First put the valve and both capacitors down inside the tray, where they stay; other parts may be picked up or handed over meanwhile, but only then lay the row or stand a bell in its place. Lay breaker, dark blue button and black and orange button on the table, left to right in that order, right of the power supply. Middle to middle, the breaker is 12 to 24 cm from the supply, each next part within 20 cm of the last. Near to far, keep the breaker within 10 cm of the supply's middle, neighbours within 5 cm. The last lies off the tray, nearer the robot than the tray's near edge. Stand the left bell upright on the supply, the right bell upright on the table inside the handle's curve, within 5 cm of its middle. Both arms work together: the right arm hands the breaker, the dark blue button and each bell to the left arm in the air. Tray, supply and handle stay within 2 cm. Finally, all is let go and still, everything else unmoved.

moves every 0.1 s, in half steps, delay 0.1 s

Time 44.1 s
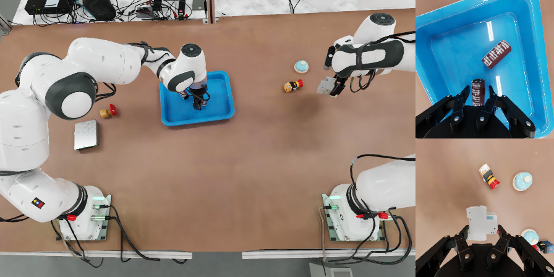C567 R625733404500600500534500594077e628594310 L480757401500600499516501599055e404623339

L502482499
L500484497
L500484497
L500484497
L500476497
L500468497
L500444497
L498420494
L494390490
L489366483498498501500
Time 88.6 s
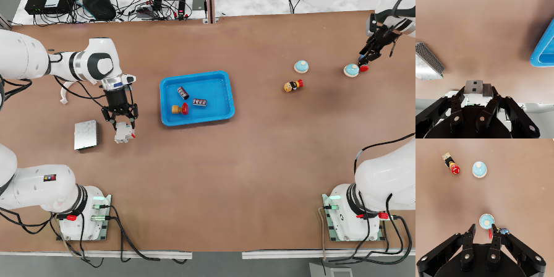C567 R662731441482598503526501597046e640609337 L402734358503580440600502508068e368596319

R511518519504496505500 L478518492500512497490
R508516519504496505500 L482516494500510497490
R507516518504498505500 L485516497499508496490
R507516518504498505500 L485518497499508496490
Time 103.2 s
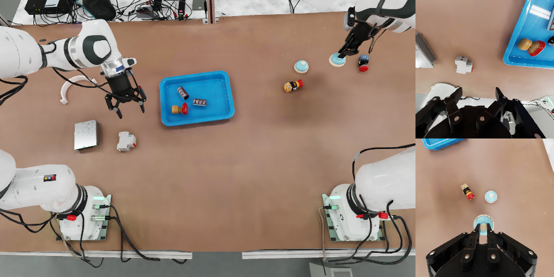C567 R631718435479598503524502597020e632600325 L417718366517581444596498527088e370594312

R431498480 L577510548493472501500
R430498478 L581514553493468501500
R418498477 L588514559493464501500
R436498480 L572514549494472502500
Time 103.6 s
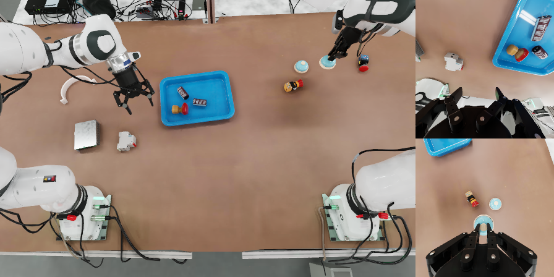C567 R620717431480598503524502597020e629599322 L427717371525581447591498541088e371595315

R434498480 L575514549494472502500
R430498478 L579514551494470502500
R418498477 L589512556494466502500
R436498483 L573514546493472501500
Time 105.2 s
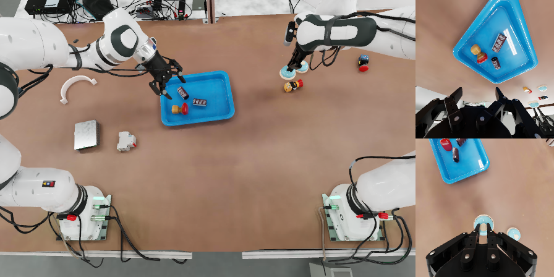C567 R575717419480598503524502597020e620596316 L463714391550581469556498583088e375599324

R432498484 L583520543492474499500
R428498485 L585522546492472499500
R416498484 L596522553492468499500
R431500490 L580522543493474498500
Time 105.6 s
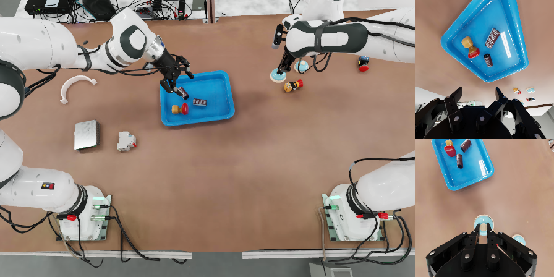C567 R565716415481598503524502597020e618596315 L473714396553581476545497589088e378601326

R427500491 L579524538493476498500
R422502495 L575526539493478498500
R411502494 L579526541492476499500
R425504500 L566526536492480499500
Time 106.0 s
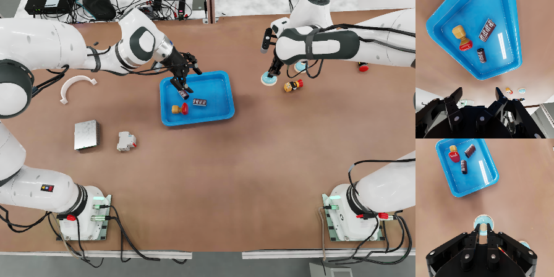C567 R554715411481598503524501597020e616596314 L482713399556581481535497594088e380603329

R418506501 L564530533492482499500
R413510502 L561532532493484501500
R400510503 L562532534494484499500
R417512507 L553532529496488501500
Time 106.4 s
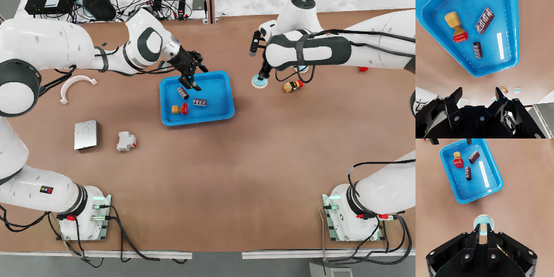C567 R544715408482598504524501597020e614597315 L489713401558580484529498596088e383605331

R413512505 L549534527496490501500
R410512505 L546534527494492502500
R406512503 L545536525494494502500
R396512501 L542536525495496504500
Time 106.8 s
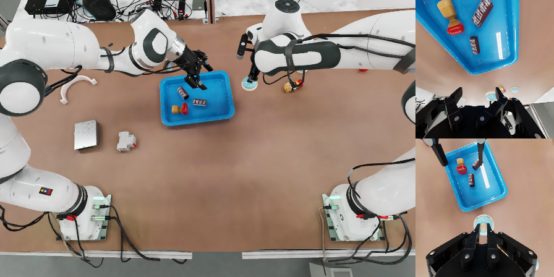C567 R533715405482598504524500597020e611599317 L494713403559579486526498597088e385607332

R398514502 L535538523495496504500
R411514506 L529538522495496504500
R421514509 L522538520497496505500
R432514510 L517536520497496505500
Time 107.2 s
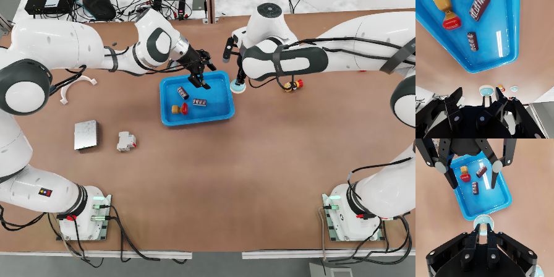C567 R521716403482598505524500597020e607601319 L497713403560579486525498597088e387608333

R439512512 L515536518497496505500
R448510510 L515536518497496505500
R454510510 L515536518497496505500
R458510509 L515536518497496505500
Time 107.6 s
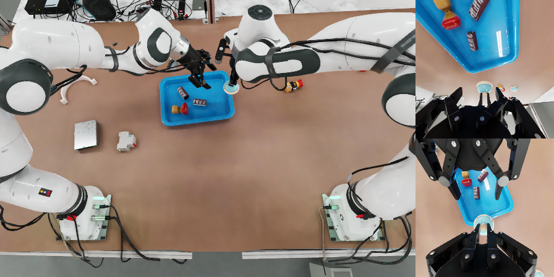C567 R515716403482598505524500597020e604603322 L497713403560579486525498597088e387608334

R460510508 L515536518497496505500
R461510506 L515536518497496505500
R467510507 L516532516
R467510507 L512526511
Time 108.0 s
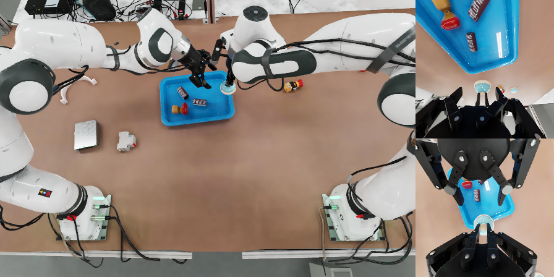C567 R512717403481598505524499597020e603604323 L498715405559580486524499597088e388609335

R470510507 L506518508
R472510507 L501508504
R475508508
R480508507
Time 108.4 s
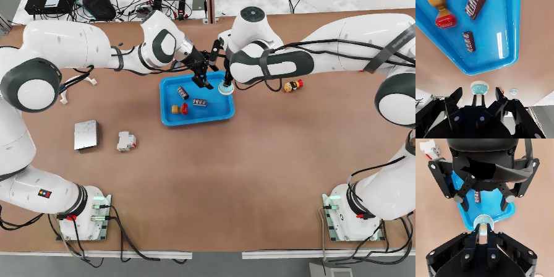C567 R510717403481598505524499597020e602604323 L500718406559580486524500597088e389612337

R482508507 L497502497
R482508507 L497502497
R482508507 L497502497
R482508507 L497502497
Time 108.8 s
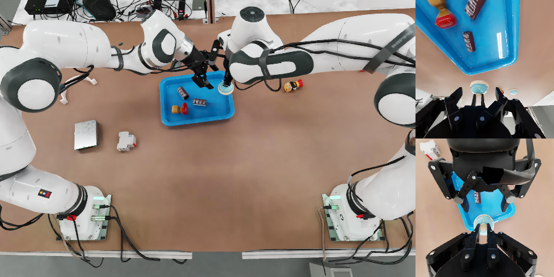C567 R510717403481598505524499597020e602604323 L500717406559580486524500597088e389612337

R482508507 L497502497
R482508507 L497502497
R484508506 L497502497
R488506505 L497502497
R494504502 L497502497
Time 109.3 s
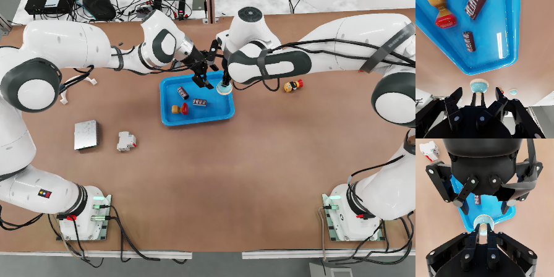C567 R508718403481598505524500597020e601605324 L500717406559580486523500597088e389612337

L497502497
R503496500 L497502497
R504496499 L497502497
R504496499 L497502497
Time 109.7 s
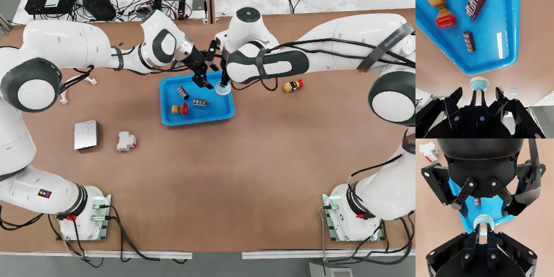C567 R507719404481598505524500597020e600606326 L500718406558580486524500597088e389612337

R506496498
R506496498
R506496498
R506496498
R506496498
R506496498
R506496498 L502502499
R506496498 L504504499
R506496498 L513514497
R506498498 L522522495
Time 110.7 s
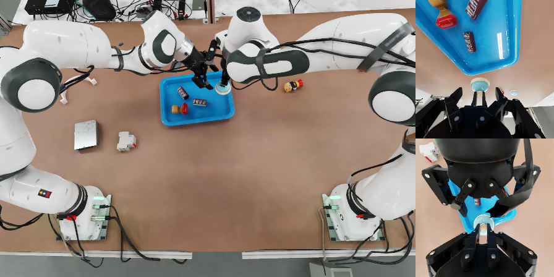C567 R507718404480598505524500597020e600606326 L500718405558580485524500597088e389612337

R505498496 L530532493
R505498496 L536536496
R505498496 L534532503
R505498496 L532526507
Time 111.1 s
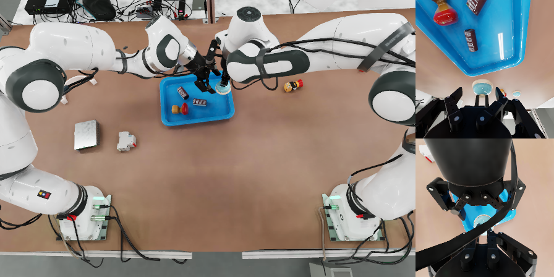C567 R507718404480598505524500597020e600606326 L502722402557580484525501597088e391613338

R505498496 L530520511
R505498496 L529514512
R505498496 L527512514
R503500497 L526510515
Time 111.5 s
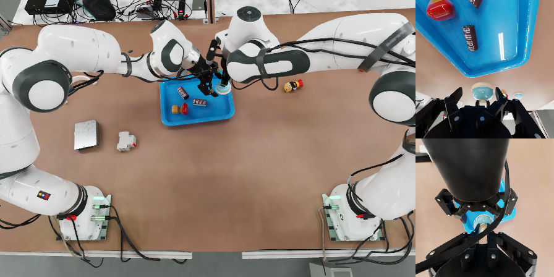C567 R507718404480598505524500597020e601606325 L505726401557580484525501597088e393616339

L524512514
L524510514
L523508515
L522506513
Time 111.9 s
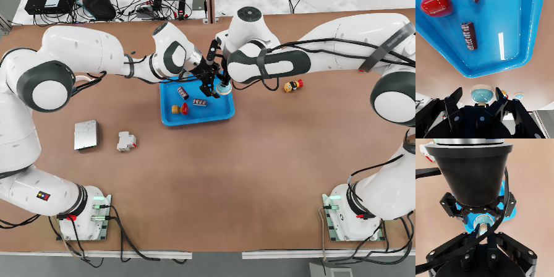C567 R508718403481598505524500597020e601606325 L506728401557580484525501597088e394617340

L518504516
L516502516
L514500517
L514500517
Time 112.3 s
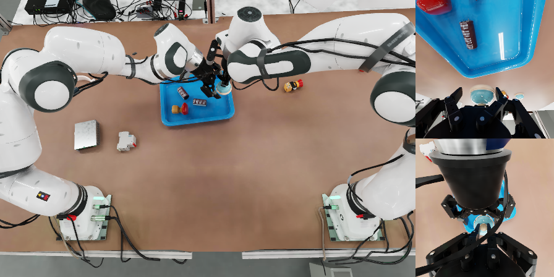C567 R508718403481598505524500597020e601606325 L507728401557580484525501597088e395618340

L513498515
L514500514
L514500514
L514500514
L514500514
L513500515
L513500513
L508500509
L505500506
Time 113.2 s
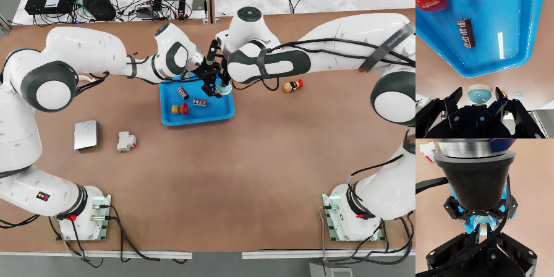C567 R508718403481598505524500597020e601606325 L508728402558580485524501597088e395618340

L504498505
L504498505
L504498505
L504500505
L503500503
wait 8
L500500500500500500460
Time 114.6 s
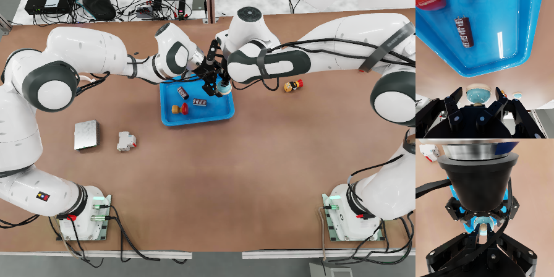C567 R508718404481598505524500597020e601606325 L509728403558580486524500597088e395619341

L500500500500500500460
L500500500500500500460
L500500500500500500460
L500500500500500500460
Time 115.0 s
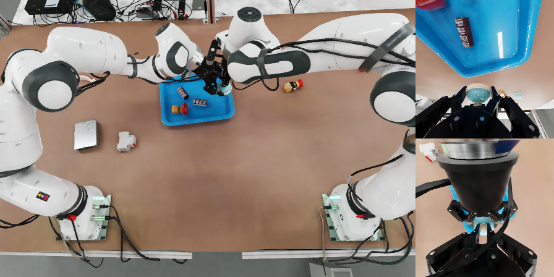C567 R508718404481598505524500597020e601606325 L509728403558580486524500597067e395619341

L500500500500500500460
L500500500500500500460
hold
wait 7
R500498500498500501530
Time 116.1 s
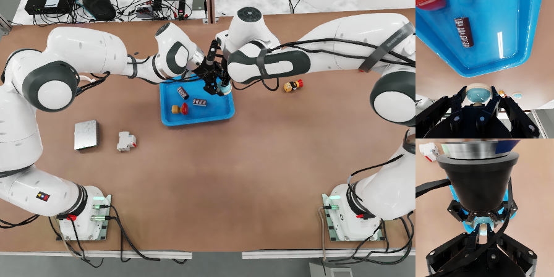C567 R508718404481598505524500597020e601606325 L509728403558580486524500597067e395619341

R500498500498500501530
R500498500498500501530
R500498500498500501520
R500500500498500501508
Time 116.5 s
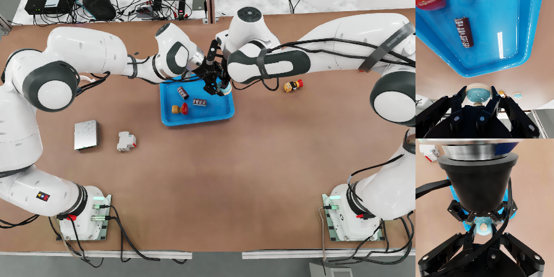C567 R508718404481598505524500597046e601606325 L509729403558580486524500597067e395619341

hold
hold
hold
hold
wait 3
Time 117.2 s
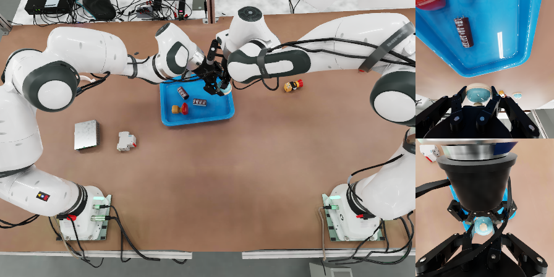C567 R508718404480598505524500597050e601606325 L509728403558580486524500597067e395619341

R505496496
R513492494
R534480490 L493498501
R554468484 L484498503
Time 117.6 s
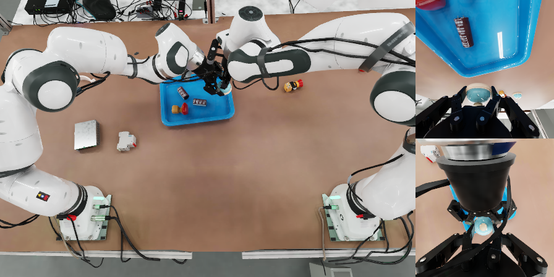C567 R508718404480598504524501597050e601605325 L509728403558580486524500597067e395619341

R579458479502502499500 L464498507
R598452473500504497500 L443498513
R584460469 L444498511
R590470474501510494500 L427496503
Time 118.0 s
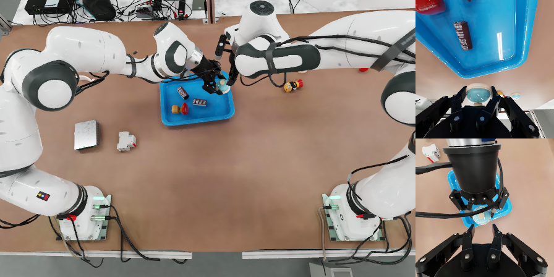C567 R516714405479598505525501597050e605602322 L506729405558580487522500598067e394619341

R595482480501514494500 L417492497
R603488486498518494500 L407488492
R611492496498522494505 L396482488
R613494502499524496505 L391478485497506497490
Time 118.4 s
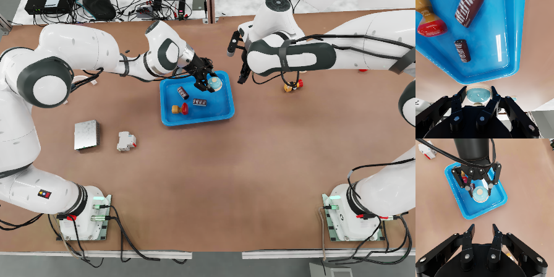C567 R527711405480598506531501595050e610599316 L497731410558581488522500598067e390618342

R613494504499524496505 L385478481497504497490
R586494496499520496500 L410480476
R584496498499520496500 L411480475
R584498500499522496500 L411480475
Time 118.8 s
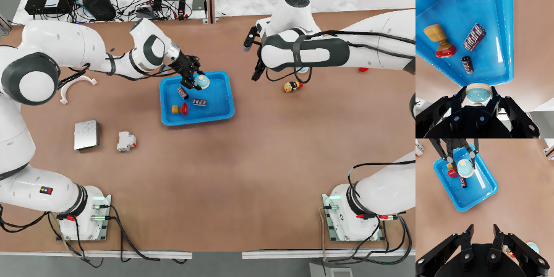C567 R542711409482598507540501592055e614597313 L483730412558581487522500598067e384614341

R596500506499526496500 L403480477
R579498501499524496500 L420482476
R581498503499526496506 L413480477
R582498504499528496506 L410480476
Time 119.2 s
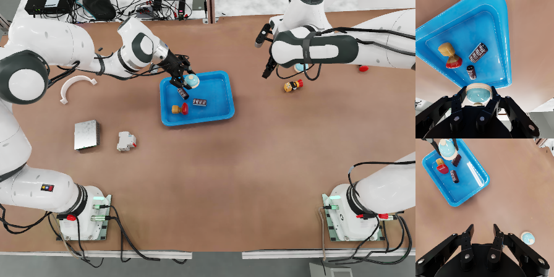C567 R553712412484599507548501588055e616596312 L472730413558581487522500598067e379611339

R592500507499532496506 L400480477
R575500502499526496500 L417482476
R579500504501528494500 L414482478
R583500506501530494500 L411482478
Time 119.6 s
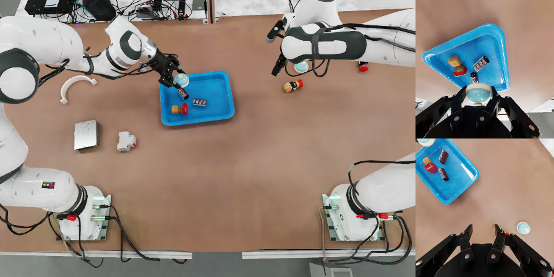C567 R564713415486599508557502582061e618595312 L461729414557581487522500597067e375608337

R594502510501532494500 L402480480
R578500505501526494500 L420480479
R582500507499528493506 L417480478
R583500509499530493506 L415480477
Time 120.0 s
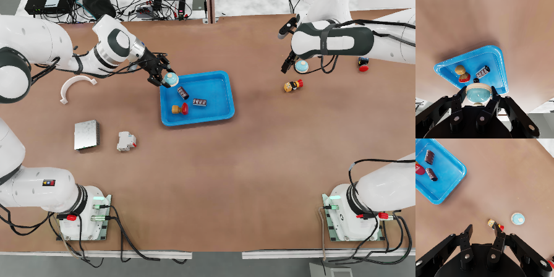C567 R575714418487599508566503575061e620595312 L449729415557581486523501597067e372606336

R594502513499532493506 L405480477
R579502507501526492500 L423480476
R583504509498526491500 L420480476
R584506510498528491500 L418480477
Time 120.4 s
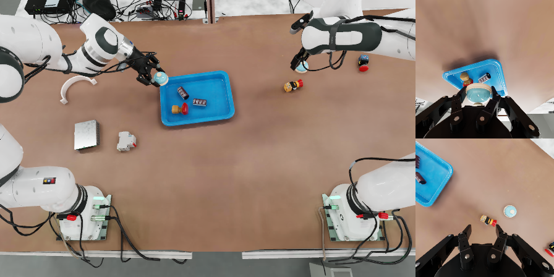C567 R586714422489599509575503566067e622595313 L438728417557581486523501597067e368605334

R594508513497532490500 L408480478
R577508508498526491500 L425480476
R577510511495528491500 L421480477
R581512516495530491500 L418482477
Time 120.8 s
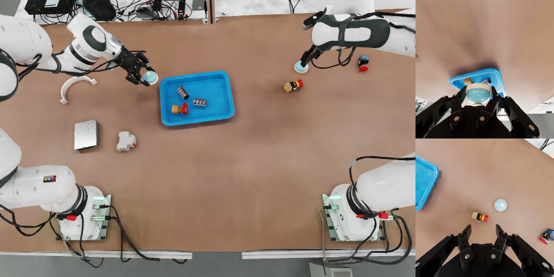C567 R597715425491599510582502557067e624595313 L426728418558581486522501598067e365604333

R592512520494532492500 L408482478
R575510518494526492500 L425484476
R578510521494526492500 L421484475
R579510525494528492500 L417484476502506499490
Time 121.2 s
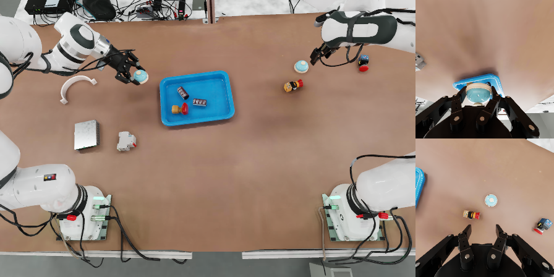C567 R609716428493599509588502547067e625596315 L415727419558580487521501598067e362603332

R588510528494532492500 L408482478502506499490
R573508522494526492500 L425482476502506499490
R576510522494526492500 L422480479500506497490
R580510524492528491500 L422480482500506497490
